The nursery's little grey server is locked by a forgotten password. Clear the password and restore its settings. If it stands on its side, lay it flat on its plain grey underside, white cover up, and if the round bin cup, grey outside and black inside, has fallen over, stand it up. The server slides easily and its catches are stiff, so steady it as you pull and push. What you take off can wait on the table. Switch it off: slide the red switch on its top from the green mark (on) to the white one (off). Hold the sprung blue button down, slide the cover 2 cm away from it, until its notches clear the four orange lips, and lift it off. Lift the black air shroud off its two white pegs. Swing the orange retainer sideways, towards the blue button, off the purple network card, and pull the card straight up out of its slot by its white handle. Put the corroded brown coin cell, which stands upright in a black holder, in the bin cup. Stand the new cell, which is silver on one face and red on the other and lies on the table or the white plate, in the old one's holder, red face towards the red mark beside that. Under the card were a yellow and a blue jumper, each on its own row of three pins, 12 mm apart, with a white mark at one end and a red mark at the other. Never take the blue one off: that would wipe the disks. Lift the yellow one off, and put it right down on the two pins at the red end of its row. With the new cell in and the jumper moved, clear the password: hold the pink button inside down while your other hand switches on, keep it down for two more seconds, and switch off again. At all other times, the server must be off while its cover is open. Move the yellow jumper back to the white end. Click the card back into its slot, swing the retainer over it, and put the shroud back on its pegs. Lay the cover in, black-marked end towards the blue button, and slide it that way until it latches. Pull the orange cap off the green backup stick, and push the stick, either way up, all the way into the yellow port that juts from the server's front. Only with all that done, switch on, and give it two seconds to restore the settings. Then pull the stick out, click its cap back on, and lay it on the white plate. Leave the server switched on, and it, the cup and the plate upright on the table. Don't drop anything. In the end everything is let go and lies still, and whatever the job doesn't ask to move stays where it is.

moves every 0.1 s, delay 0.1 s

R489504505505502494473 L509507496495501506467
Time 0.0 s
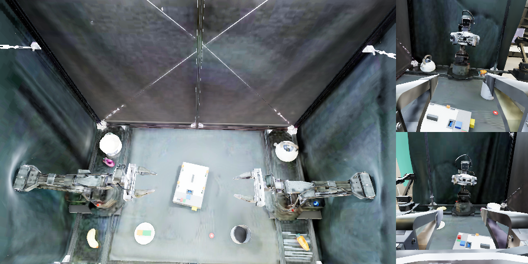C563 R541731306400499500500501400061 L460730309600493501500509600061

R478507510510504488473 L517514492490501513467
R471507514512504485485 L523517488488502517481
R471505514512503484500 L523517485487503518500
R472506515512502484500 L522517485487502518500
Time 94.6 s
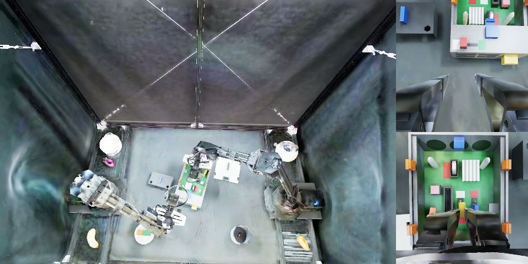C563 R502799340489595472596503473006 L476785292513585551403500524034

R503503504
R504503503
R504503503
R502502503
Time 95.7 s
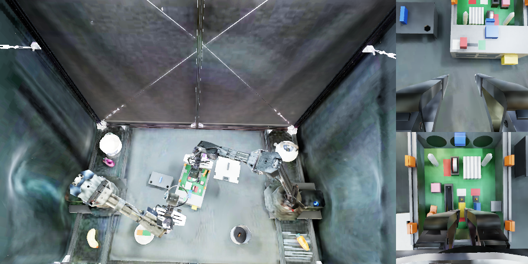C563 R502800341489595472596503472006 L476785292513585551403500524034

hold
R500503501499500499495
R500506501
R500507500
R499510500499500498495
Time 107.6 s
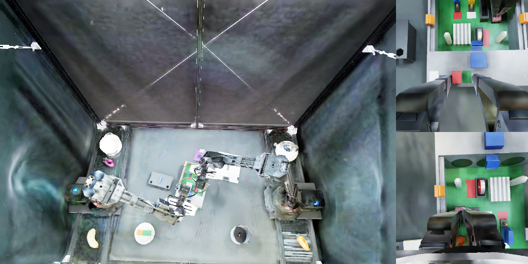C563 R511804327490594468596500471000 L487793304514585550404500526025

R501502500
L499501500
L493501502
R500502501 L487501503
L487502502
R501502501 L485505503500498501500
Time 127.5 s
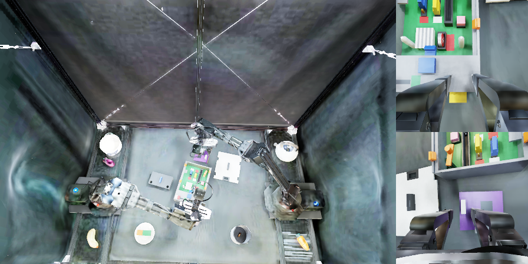C563 R517799365516589457591470472028 L504794301514584553403500526025

R500508495 L501505501
R499506495 L501505501
R498504496 L501504501
R498502497 L501504501
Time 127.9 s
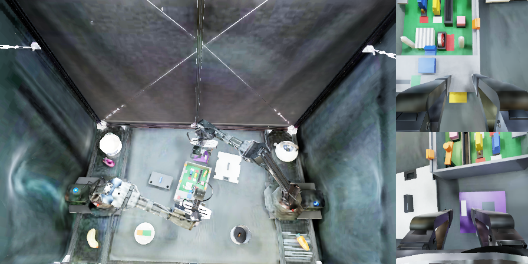C563 R517801364516589457591470471028 L504794301514584553403500526025

R498501497 L501505501
R498501497 L501505501
R498501497 L501505501
R498501497 L501504501
R498500498 L501504501
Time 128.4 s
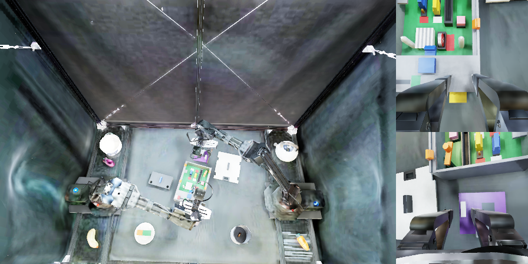C563 R517801364516589457591470472028 L504794301514584553403500526025

L501505501
L501505501
L501505501
R500500500500500500472 L501504501
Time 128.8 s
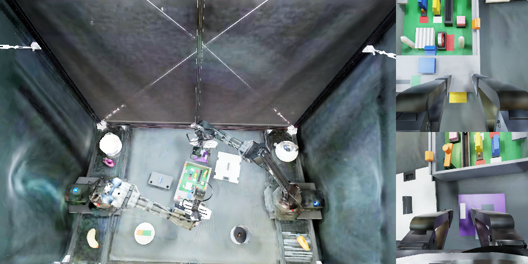C563 R517801364516589457591470472028 L504794301514584553403500526025

R500500500500500500472 L501504501
R500500500500500500486 L501505501
R500500500500500500494 L501505501
R500500500500500500494 L501505501
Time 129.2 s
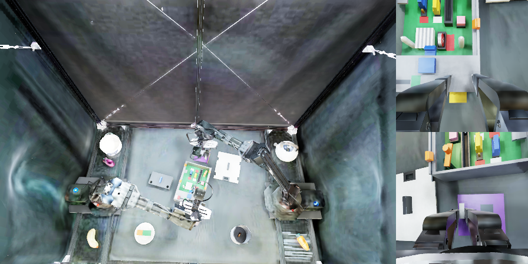C563 R517801364516589457591470472007 L504794301514584553403500526025

R500500500500500500494 L501504501
L501504501
L501505501
L501505501
L501505501
R500486500 L501504501
R500472500 L501504501
R499457500 L501505501
R497450500 L501505501
R496445496502501503494 L501505501
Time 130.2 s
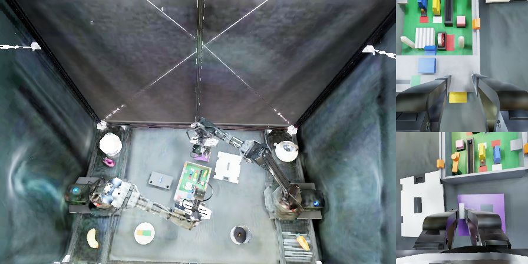C563 R517788363516588456591470472007 L504794301514584553403500526025

R495443492502501504494 L501504501
R489459479503500508494 L501504501
R485477469504499511494 L501505501
R483490462504499513494 L501505501
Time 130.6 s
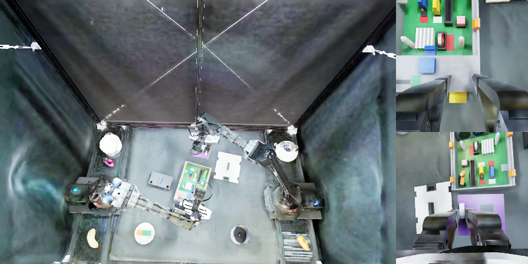C563 R514775358509591459593478471007 L504794301514584553403500526025

R484504461503500512494 L501505501
R485513463503500512494 L501504501
R486519465503500512494 L501505501
R491514477502500508494 L501505501
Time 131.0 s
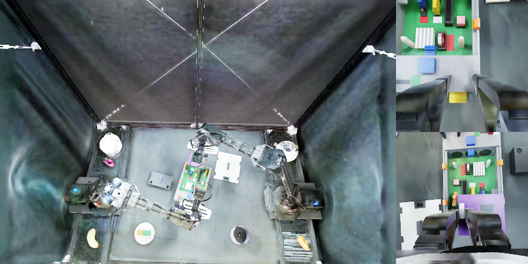C563 R509777344495593463596494472007 L504794301514584553403500526025

R492518480501500506494 L501505501
R493523482501501506494 L501504501
R494521486501501505494 L501504501
R496519491 L501505501
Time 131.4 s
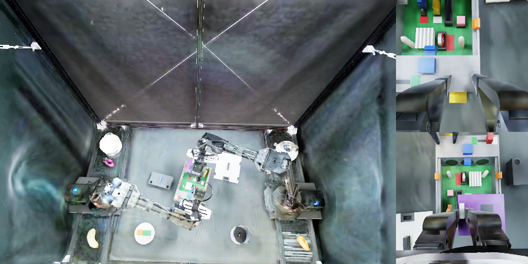C563 R506783338488593465596502472007 L504794301514584553403500526025

R499520496 L501505501
R501521499 L501505501
R501520499 L501504501
R501520499 L501504501
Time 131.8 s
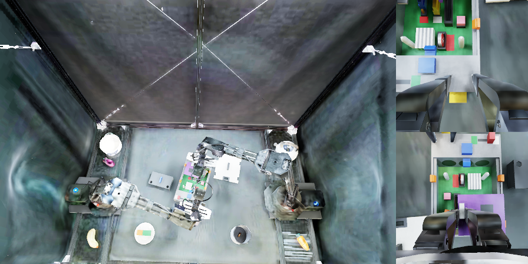C563 R506787337485593466596505472007 L504794301514584553403500526025

R501518499 L501505501
R502518499 L501505501
R503519499 L501505501
R504520498 L501504501
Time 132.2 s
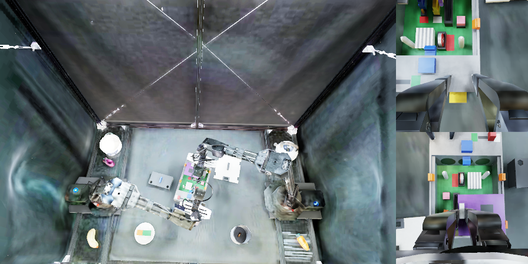C563 R506789337485593466596506472007 L504794301514584553403500526025

R505522498499500497494 L501504501
R504520499 L501505501
R503517499499500497494 L501505501
R502515499499501497494 L501505501
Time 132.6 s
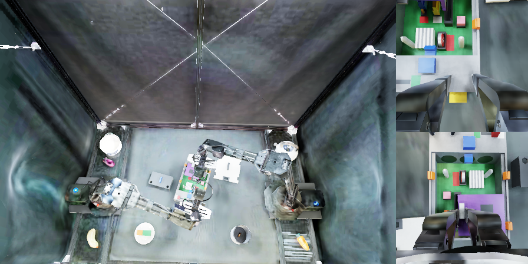C563 R506791337485593466596506472007 L504794301514584553403500526025

R502513499499501497494 L501504501
R503513498499500497494 L501504501
R503513498498500497494 L501505501
R503513499498501497494 L501505501
R502510499 L501505501
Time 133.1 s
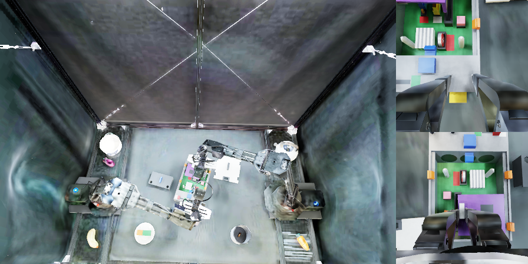C563 R507794336486593466596504472007 L504794301514584553403500526025

R501506500 L501504501
R500503500 L501504501
L501504501
L501505501
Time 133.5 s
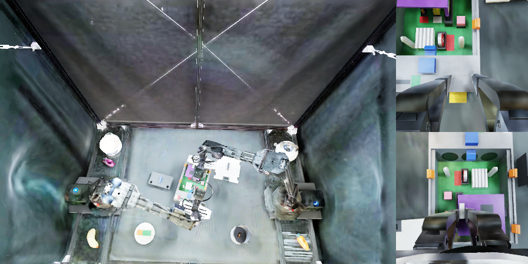C563 R507795336487593465596503472007 L504794301514584553403500526025

L501505501
L501505501
R500500500500499500494 L501504501
R499503499 L501504501
R499504500 L501505501
R500506499500499499494 L501505501
R500508499 L501505501
R500507499 L501504501
